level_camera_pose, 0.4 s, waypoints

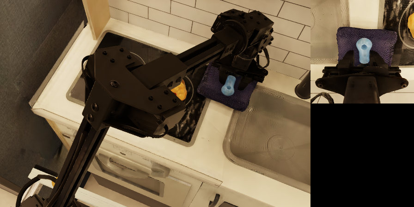R 153 530 323, 0 100 2, -92 -1 38, 29. Camera 565, 0 89 45, 100 0 0
R538633331500600502408499538029

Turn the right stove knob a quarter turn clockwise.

R538622324511599509407507537035
